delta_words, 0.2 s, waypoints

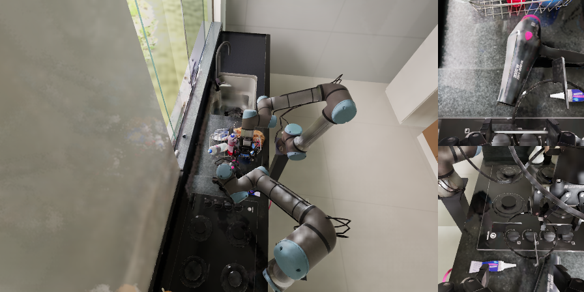R 148 1135 663, -9 79 -60, -99 0 14, 81. L 35 1210 559, 4 97 22, 99 0 -14, 69. Camera 1640, 0 82 57, 100 0 0

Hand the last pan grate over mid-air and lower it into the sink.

R right 12 down 12 near 65 tipaway 0 open 1 L up 3 away 22 tipaway 0 close 40
